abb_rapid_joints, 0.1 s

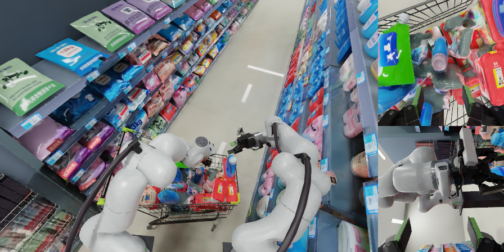R joints -33 54 21 -83 46 69 -46, 540 -210 1190, -41 91 -1, 0 -1 -100, 88. L joints -25 37 -7 -116 17 161 -21, 534 -54 987, 15 -5 -99, -39 -92 -1, 65. Camera -77 6 2151, 63 3 -78, 7 -100 2
T_ROB_R: MoveAbsJ [-33.4,54.5,20.6,-83.1,45.6,69.3,-46.3], vmax, fine, tool0;
T_ROB_R: g_MoveTo 87.6;
T_ROB_L: MoveAbsJ [-24.8,37.0,-6.5,-115.8,16.5,160.6,-21.3], vmax, fine, tool0;
T_ROB_L: g_MoveTo 65.0;

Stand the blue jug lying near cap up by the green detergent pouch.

T_ROB_R: g_MoveTo 87.1;
T_ROB_L: MoveAbsJ [-23.8,35.8,-7.5,-116.4,15.3,159.7,-19.8], vmax, fine, tool0;
T_ROB_L: g_MoveTo 64.9;
